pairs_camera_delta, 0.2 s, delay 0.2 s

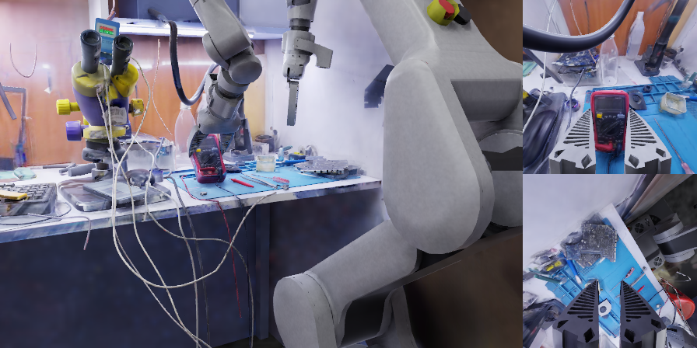R 84 -151 1305, -9 98 15, -12 14 -98, 49. L -148 -62 1248, -31 55 78, 90 -8 42, 78. Camera 288, 1 -98 -21

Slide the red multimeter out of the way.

R: position x=+0 y=+0 z=+0 grip=+1 | L: position x=+0 y=+0 z=+0 grip=-41
